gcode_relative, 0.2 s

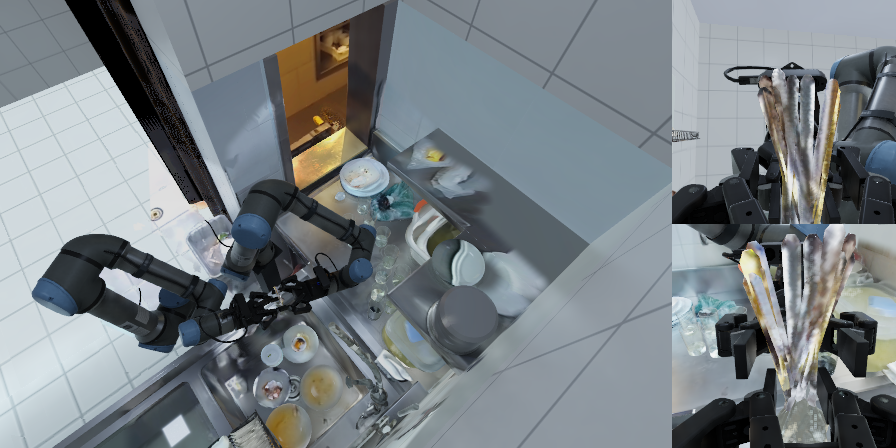R 358 32 692, 34 87 -35, 93 -37 0, 31. L 356 27 724, -35 -87 34, -93 38 0, 62. Camera 755 -151 1900, -33 39 -86, 75 66 1

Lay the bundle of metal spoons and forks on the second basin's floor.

T1 G91 G1 X0.0 Y0.0 Z0.0 A0.0 B0.0 C0.0 S0.2
T2 G91 G1 X2.7 Y7.0 Z0.8
